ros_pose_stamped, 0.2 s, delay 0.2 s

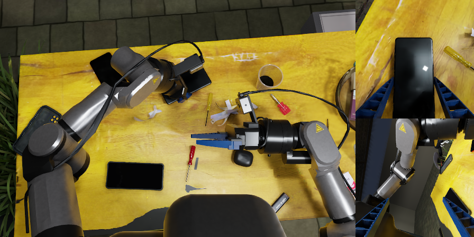R 293 -26 200, -2 100 7, 33 7 -94, 100. L 506 9 21, 23 -44 -87, -88 -47 1, 73. Camera 137 26 1005, 25 0 -97, 0 -100 0
right_pose: {position: {x: 0.2933, y: -0.0255, z: 0.2004}, orientation: {x: -0.671, y: -0.121, z: -0.113, w: 0.723}}
right_gripper: {position: 0.0998}
left_pose: {position: {x: 0.5058, y: 0.0094, z: 0.0210}, orientation: {x: 0.829, y: -0.497, z: 0.218, w: 0.136}}
left_gripper: {position: 0.0728}

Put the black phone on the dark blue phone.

right_pose: {position: {x: 0.2935, y: -0.0254, z: 0.2004}, orientation: {x: -0.671, y: -0.121, z: -0.113, w: 0.723}}
right_gripper: {position: 0.1010}
left_pose: {position: {x: 0.4597, y: 0.0323, z: 0.0615}, orientation: {x: 0.806, y: -0.533, z: 0.217, w: 0.141}}
left_gripper: {position: 0.0318}
